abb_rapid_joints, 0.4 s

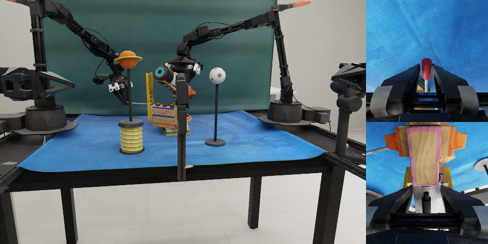R joints -21 13 0 25 71 98, 81 -28 186, -33 26 -91, -58 -81 -2, 43. L joints 45 2 31 -16 53 -104, 210 199 102, -8 -22 -97, 93 -36 0, 15. Camera -979 107 274, 96 -14 -22, -15 -99 0
T_ROB_R: MoveAbsJ [-21.0,13.4,-0.3,24.9,71.3,97.5], vmax, fine, tool0;
T_ROB_R: g_MoveTo 43.1;
T_ROB_L: MoveAbsJ [45.3,1.6,30.9,-15.9,53.0,-104.5], vmax, fine, tool0;
T_ROB_L: g_MoveTo 14.6;

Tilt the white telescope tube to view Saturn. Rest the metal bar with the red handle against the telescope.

T_ROB_R: MoveAbsJ [-21.0,13.7,-0.5,24.9,71.5,97.6], vmax, fine, tool0;
T_ROB_R: g_MoveTo 32.2;
T_ROB_L: MoveAbsJ [51.0,-16.9,36.2,-15.9,68.6,-90.9], vmax, fine, tool0;
T_ROB_L: g_MoveTo 0.0;
